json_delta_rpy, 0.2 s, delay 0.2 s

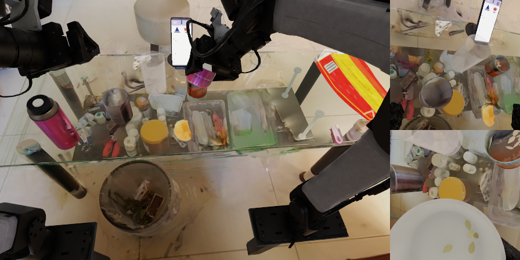R 327 -82 180, 27 49 -83, 11 -87 -48, 67. L 306 176 264, 69 -33 -64, -11 -93 36, 94. Camera -102 -17 572, 56 -8 -83, -9 -100 3

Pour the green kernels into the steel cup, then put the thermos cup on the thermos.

{"right": {"position": {"x": 4.8, "y": 16.3, "z": 20.8}, "rotation": {"roll": 5.3, "pitch": 4.3, "yaw": 0.5}, "grip": 0.27}, "left": {"position": {"x": -4.9, "y": -11.3, "z": 5.5}, "rotation": {"roll": -4.3, "pitch": -6.2, "yaw": -1.5}}}
